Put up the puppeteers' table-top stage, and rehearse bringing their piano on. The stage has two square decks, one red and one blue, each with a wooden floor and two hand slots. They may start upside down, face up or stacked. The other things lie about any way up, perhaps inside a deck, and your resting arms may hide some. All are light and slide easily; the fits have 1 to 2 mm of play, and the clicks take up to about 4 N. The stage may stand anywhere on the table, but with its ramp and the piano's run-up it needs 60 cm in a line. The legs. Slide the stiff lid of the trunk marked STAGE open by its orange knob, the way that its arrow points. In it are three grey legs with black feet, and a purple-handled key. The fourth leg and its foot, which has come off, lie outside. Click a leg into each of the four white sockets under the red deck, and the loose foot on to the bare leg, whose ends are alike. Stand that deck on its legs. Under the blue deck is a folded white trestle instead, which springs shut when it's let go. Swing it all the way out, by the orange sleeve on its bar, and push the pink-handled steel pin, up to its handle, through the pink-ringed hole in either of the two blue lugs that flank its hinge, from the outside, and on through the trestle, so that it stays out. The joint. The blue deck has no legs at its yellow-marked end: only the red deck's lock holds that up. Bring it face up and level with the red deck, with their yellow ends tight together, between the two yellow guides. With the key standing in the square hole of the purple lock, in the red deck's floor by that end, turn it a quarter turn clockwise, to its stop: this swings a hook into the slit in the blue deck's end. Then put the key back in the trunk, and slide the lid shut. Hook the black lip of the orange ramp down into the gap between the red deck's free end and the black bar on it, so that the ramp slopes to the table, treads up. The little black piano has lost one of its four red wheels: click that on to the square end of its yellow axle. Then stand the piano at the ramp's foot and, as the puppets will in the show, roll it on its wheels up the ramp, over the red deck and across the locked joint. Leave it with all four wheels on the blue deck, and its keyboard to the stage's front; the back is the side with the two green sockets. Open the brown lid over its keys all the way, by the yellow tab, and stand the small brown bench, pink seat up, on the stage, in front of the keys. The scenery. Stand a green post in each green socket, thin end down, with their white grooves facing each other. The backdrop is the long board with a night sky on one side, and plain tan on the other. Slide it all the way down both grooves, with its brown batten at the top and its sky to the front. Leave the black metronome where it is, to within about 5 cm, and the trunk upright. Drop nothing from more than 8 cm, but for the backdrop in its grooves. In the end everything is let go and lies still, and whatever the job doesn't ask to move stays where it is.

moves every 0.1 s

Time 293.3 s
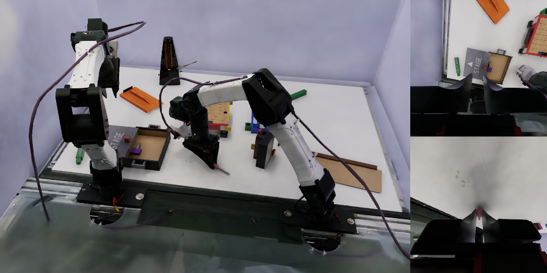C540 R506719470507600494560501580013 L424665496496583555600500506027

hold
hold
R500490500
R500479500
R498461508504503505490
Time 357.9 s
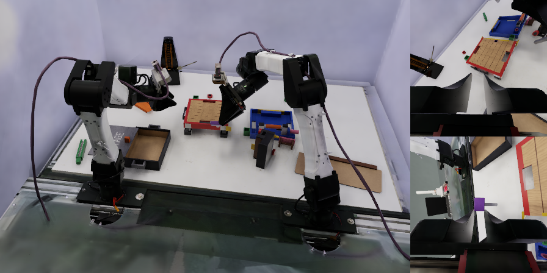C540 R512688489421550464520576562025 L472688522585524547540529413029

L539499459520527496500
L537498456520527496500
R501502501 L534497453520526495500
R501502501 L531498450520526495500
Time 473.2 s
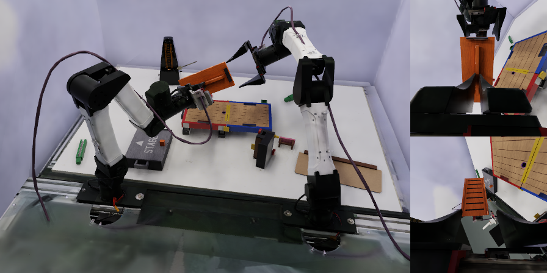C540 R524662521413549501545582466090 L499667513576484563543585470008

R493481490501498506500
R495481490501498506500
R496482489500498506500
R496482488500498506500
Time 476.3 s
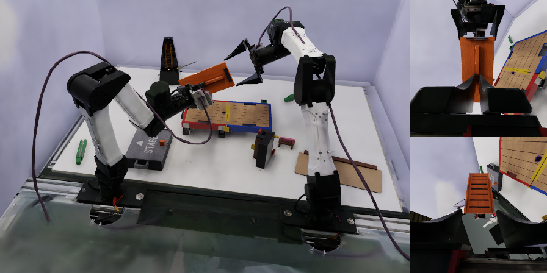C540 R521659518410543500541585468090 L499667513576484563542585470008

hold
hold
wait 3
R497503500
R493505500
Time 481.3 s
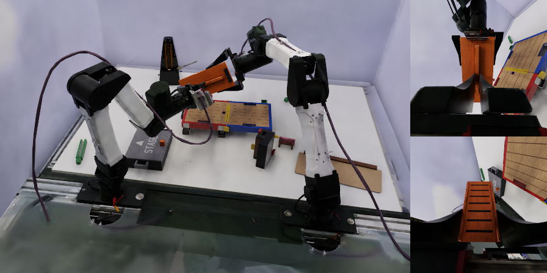C540 R506667518410543500541585467084 L499667513576484563542585470013

L500499500501500500512
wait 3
L500502500
L494503495
L487503490
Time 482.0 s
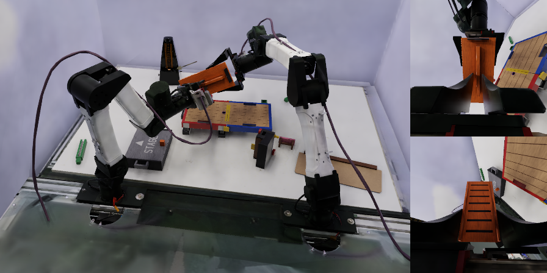C540 R506667518410543500541585467084 L499666513576483562543585470020

L477506482498499500500
L467508475497497500500
L469506476491493497500
L474510482485489495500
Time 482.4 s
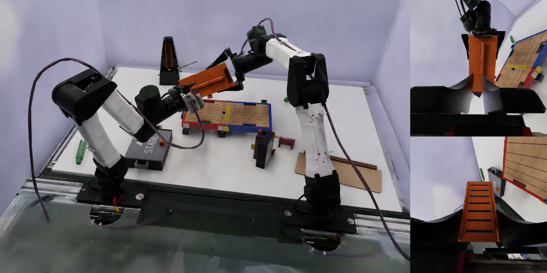C540 R506667518410543500541585467084 L492663506574480564547584473020

L477517490478485494500
L477527493473484495500
R498493499506498500490 L471533496470482497500
R496487499512497501490 L467533498469480497500
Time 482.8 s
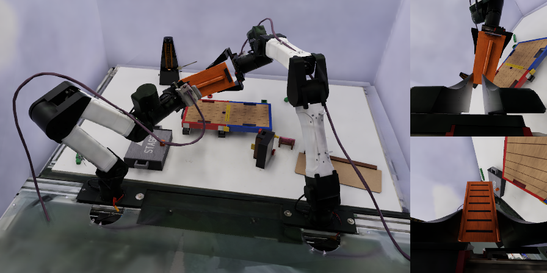C540 R506667518410543500541585467084 L488661503566483573556576467020

R491487501519494500490 L463530498469480497500
R487487503525492500490 L461527499469480496500
R483490506529490500490 L457523498470480496500
R482493508531490500490 L453523497471481496500
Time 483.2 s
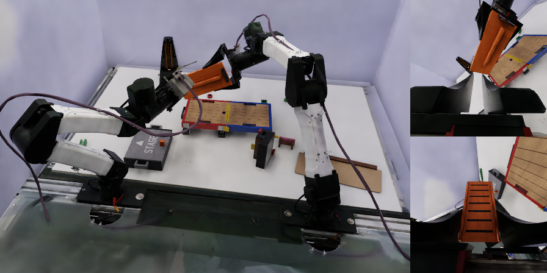C540 R503665518410543500542589482084 L478662502552496585568563461020

R482500512532490499490 L449525496470481496500
R482507514531490498490 L445525495470481496500
R487507514524493498490 L461526494476486498500
R485512517523493498490 L462525492476488498500
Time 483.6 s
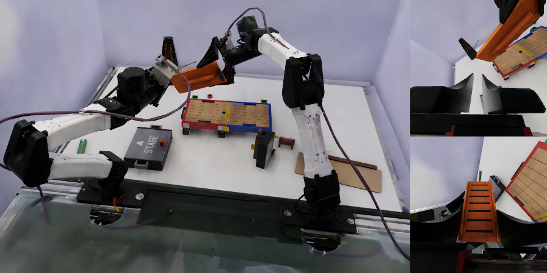C540 R498662518409542502542590513084 L463661502536512593580548463020

R484519518522493498490 L461525491476488498500
R486521518518494498490 L465519492480490498500
R484522517520494497490 L464514489480490496500
R482520518523493497490 L465515487479491495500
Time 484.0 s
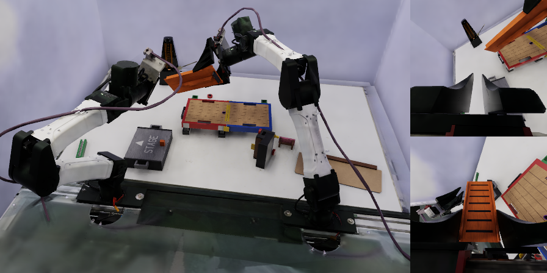C540 R495665520410543503542586529084 L452663502524525594585541467020

R485517517520494498490 L472515488481493495500
R482517519522493498490 L470514488480492494500
R481520519524492498490 L471516486478492493500
R478523521527492497490 L466513486476489492500
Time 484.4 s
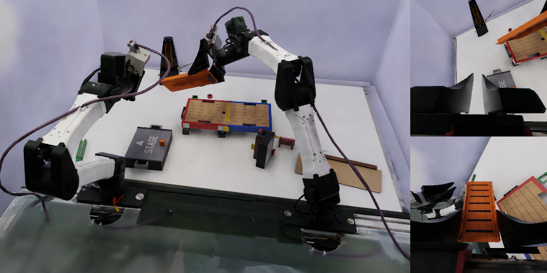C540 R490667522410543504540578548084 L439662501513537592591532475020

R475524521529491497490 L465513487475488491500
R474524522529490497490 L474516485473490490500
R473523523530490498490 L478517484473490489500
R474523523531490498490 L484516484474489488500
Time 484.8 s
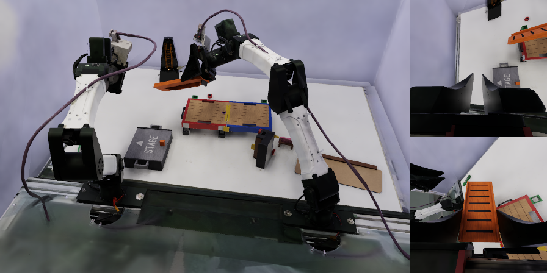C540 R484670524410544505536566566084 L428661500503552585596523483020

R475525522530491497490 L487515483475487488500
R473524523531491497490 L492515483475486488500
R472523523531491498490 L495512483475485488500
R472525522531491498490 L498512483475483488500
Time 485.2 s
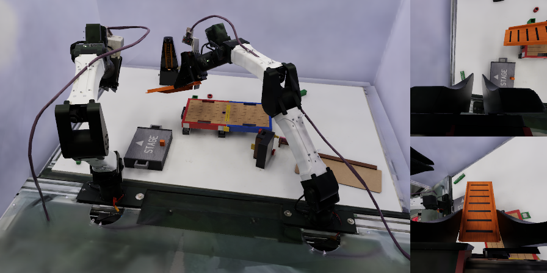C540 R477675527410544506529547584084 L425662500500568573599510491020

R472526522531491497490 L498512482474481489500
R470529522531490497490 L498513481480485492500
R469530522532490497490 L499511481486490495500
R473536519527491496490 L500510481491494497500
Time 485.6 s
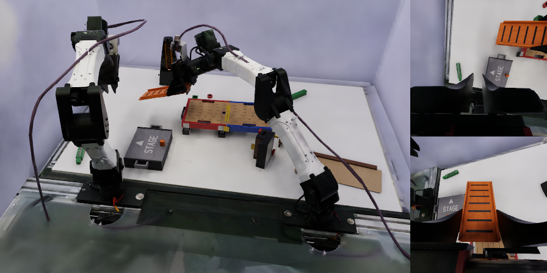C540 R468682530411544507518521596084 L424664500497580560600501503020

R478538517522493496490 L500506484493496498500
R483534517518495497490 L500505487495497499500
R487530516515497498490 L500504488495497499500
R491521515512499499490 L500503490496497500500
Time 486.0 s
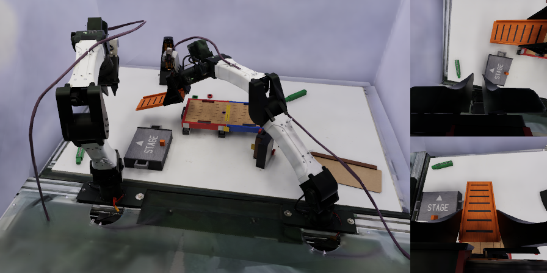C540 R463690531412546507512508599084 L424665497497582557600500505020

R493518513509500500490 L500502493
R494522511506500499490 L500500496
R496526509504500499490
R497529507503500498490 L500498500
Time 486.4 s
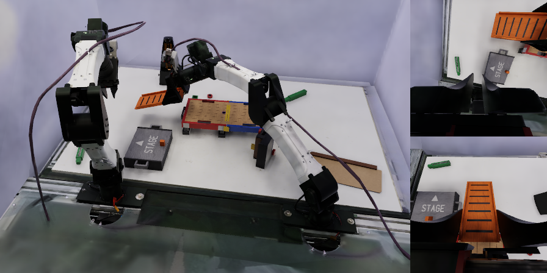C540 R463690532411545509511503599084 L424666496496584554600500507020

R497531507 L501498501
R497531506 L501498501
R497528507 L501499502
R497526507
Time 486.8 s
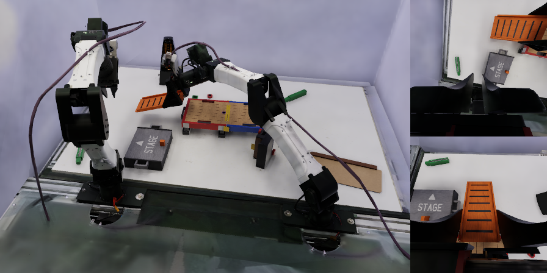C540 R463693532411546509511502599084 L424665496496583555600501507020

R497524506
R497522506
R498522506
R498522505
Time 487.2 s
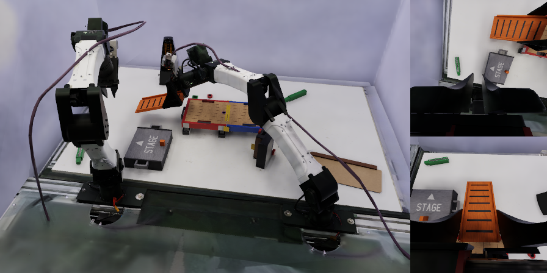C540 R462694533411545509511502599084 L424665496496583555600501507020

R498521506
R498520505
R499517503
R499508501
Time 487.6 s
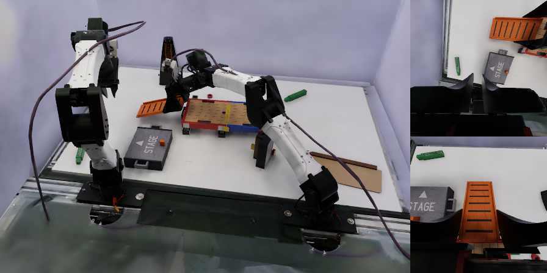C540 R462700534412547509512502599084 L424665496496583555600501507020

R499497501
R499492500
R499493500
R500493500
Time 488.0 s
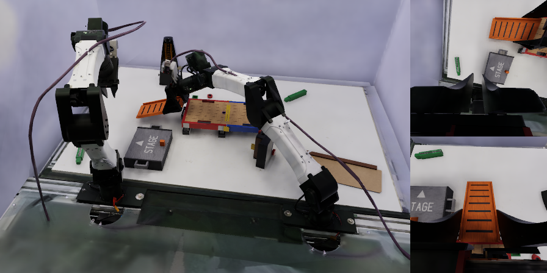C540 R462701534412547510512501599084 L424665496496583555600501507020

R500494500
R500494500
R500494500
R500494500
R500494500
R500495500
R502498500
R503501500499500501490
R504504499
R505506499
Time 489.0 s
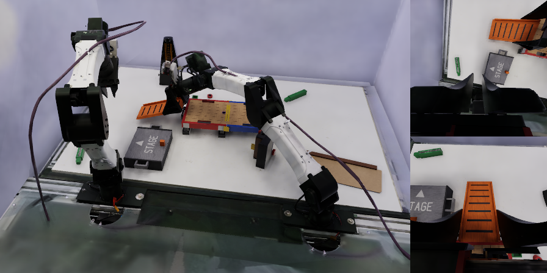C540 R462702534412547510512501599084 L424665496496583555600501507020

R506505498
R504496499
R504490500501500503490
R504486501502500504490
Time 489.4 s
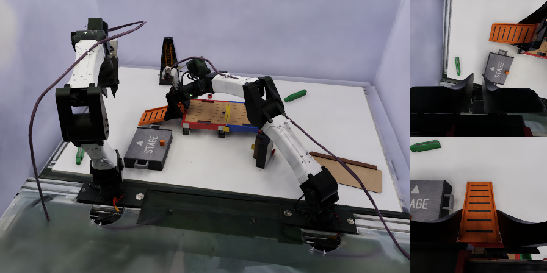C540 R463707533413549509512503599084 L424665496496583555600501507020

R504484501502500503490
R504484501502500503490
R504484502501500503490
R504484501501500503490
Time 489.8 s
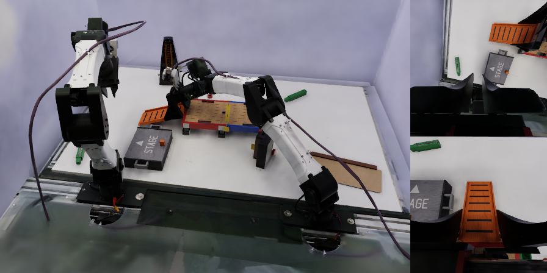C540 R463707532413548509512502599084 L424665496496583555600501507020

R504484501
R504484501
R503485502
R502488502
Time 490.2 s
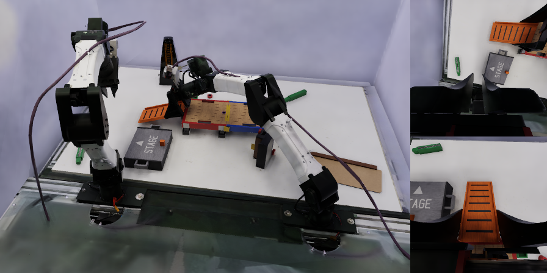C540 R464704533412547510511501599084 L424665496496583555600501507020

R502495501
hold
R500505499
R499505498
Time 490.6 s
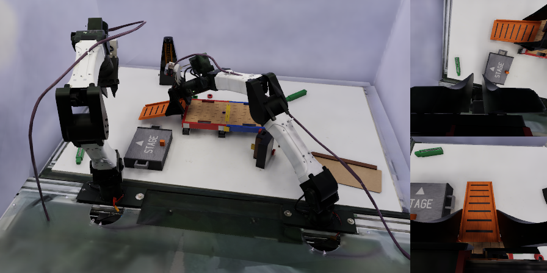C540 R464702533412546510512501599084 L424665496496583555600501507020

R499504498
R499504498
R499504499
R499504499
R499504499
R499504499
R499504499
R497505498
R495507497499499499490
R495507497
R496507498
R496507498
R496507498
R496507498
R496506498
R497506499
R498507499
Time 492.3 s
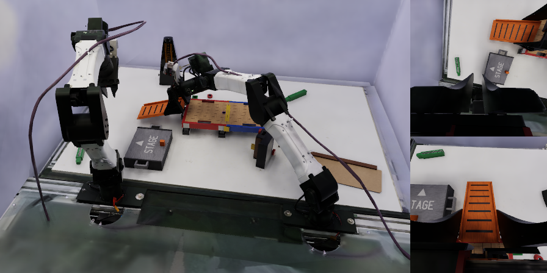C540 R463701533411545510511501599084 L424665496496583555600501507020

R500510499
R502510499
R502507500
R501503501
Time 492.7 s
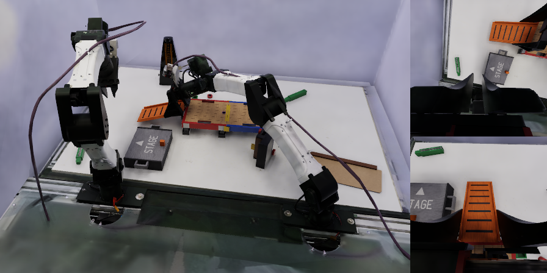C540 R463704533412546509511502599084 L424665496496583555600501507020

R501500501
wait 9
R501502501
R501504501
R500507501
R499510500
R499512501
R499515501
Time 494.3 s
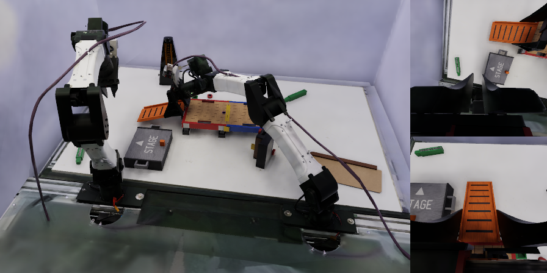C540 R463704533412546509511502599084 L424665496496583555600501507020

R500516501
R500516500
R501515500
R501513499
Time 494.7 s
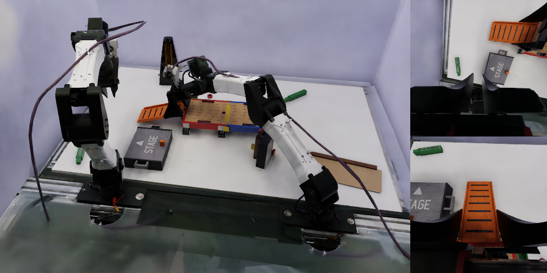C540 R463705533412546509511502599084 L424665496496583555600501507020

R501512500
R500508500
R500502501
hold
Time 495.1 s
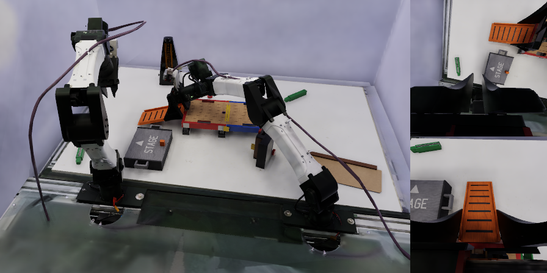C540 R463708533412546509511502599084 L424665496496583555600501507020

hold
R500500500500500500514
R500500500500500500508
R500500500500500500507
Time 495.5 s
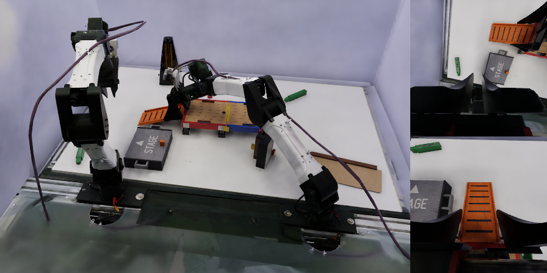C540 R463708533412546509511502599089 L424665496496583555600501507020

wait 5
R500496500
R500491500
R499487500
R499484500
R498476501
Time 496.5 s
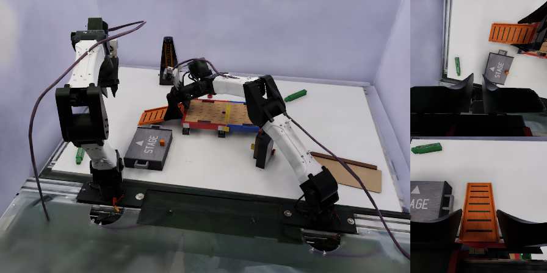C540 R463706533412546509511502599090 L424665496496583555600501507020

R497471500
R498476500
R499484499
R500493497
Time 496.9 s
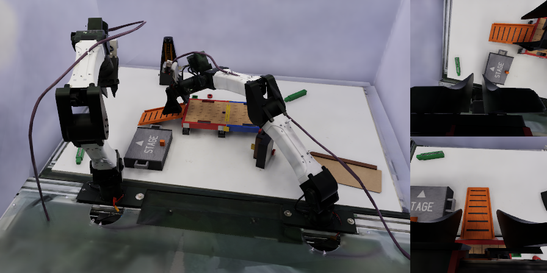C540 R462701534411545509511501599090 L424665496496583555600501507020

R500496497
R499495498
R499494499
R498495499
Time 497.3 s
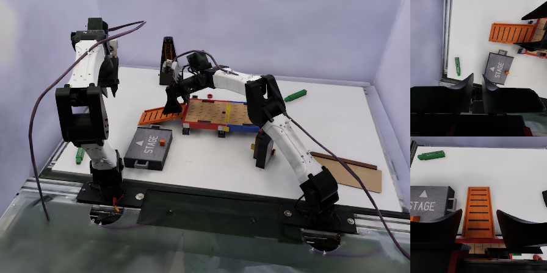C540 R462700533412546509511502599090 L424665496496583555600501507020

R499498499
R499499499
hold
hold
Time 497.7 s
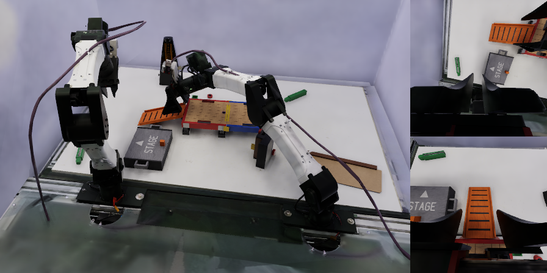C540 R462700533412546508511502599090 L424665496496583555600501507020

hold
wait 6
R502485501499506500500 L500500499500500500534
R503472501498511499500 L500500499500500500534
R509459500498514499500 L500500499500500500524
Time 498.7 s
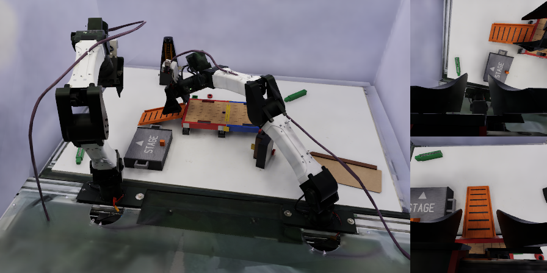C540 R463701534413548512516504599090 L424665496496583555600501507053

R513444498499514499500
R518432497500514500500
R516439499501511501500
R521446497499510500500 L499500498500502503500
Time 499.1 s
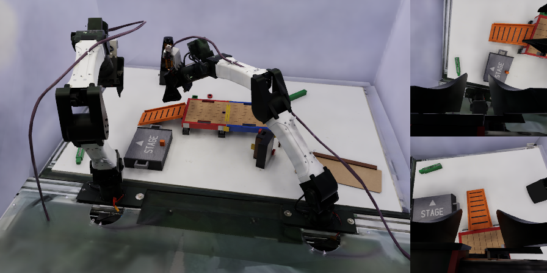C540 R465686534415548522527503596090 L424665496496583555600501507053

R527456496497510499500 L499499496499504507500
R533458495496511498500 L498498494499506510500
R528464495497509498500 L497498494499505509500
R534461496498510499500 L499498500501505511500
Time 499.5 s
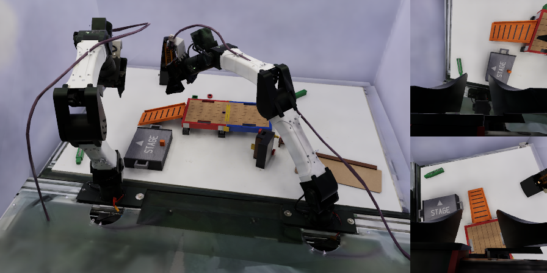C540 R470678532418550526533505594090 L425665496494583555600506502053

R540462497499510499500 L503499506502506513500
R546464496498511498500 L507499512503508516500
R538468498499509499500 L503500512503505513500
R540469498499509500500 L507501520505503511500
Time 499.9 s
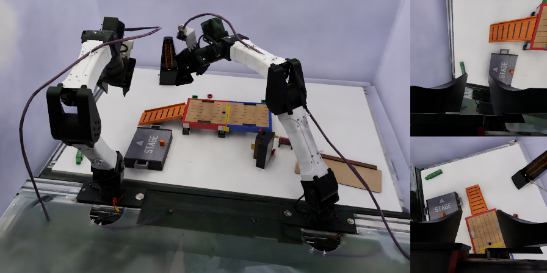C540 R480668532421551533541505591090 L428664498490581558598517493053

R542473495498509499500 L514504527507503509500
R549477492497510498500 L524505534509504508500
R541478494498508499500 L518505528508501506500
R543477494499508500500 L519504527509499504500
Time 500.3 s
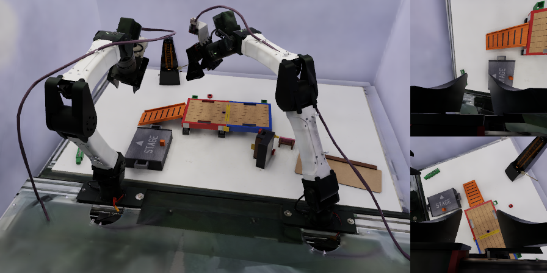C540 R491663531424553538548506588090 L436664506489576564596525486053

R544479494499508500500 L522503527510498502500
R549483492498509499500 L531504529511500501500
R541484494499507499500 L523505523509498500500
R542484493500507499500 L525505521509498499500
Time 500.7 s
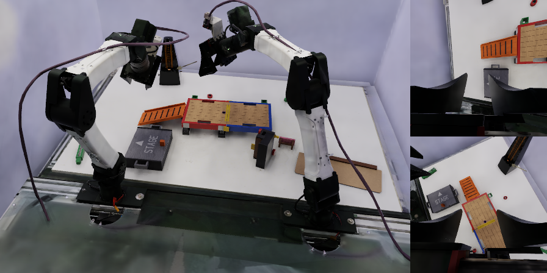C540 R501660530427554542554507584090 L445665512491571570595527484053

R544486492499507499500 L528504519510497499500
R550489489498508499500 L537505520511499498500
R542489492499507499500 L528506517509498498500
R542489492500507499500 L527506515509497497500
